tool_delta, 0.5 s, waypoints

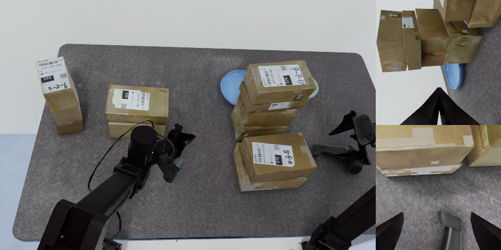R 562 768 456, -51 85 11, -2 -13 99, 72. L 92 730 431, 80 24 55, -19 97 -13, 0. Camera 911, 9 84 54, 99 -11 0

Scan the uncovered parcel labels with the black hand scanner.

R447522506508456518501 L353510375502468491500
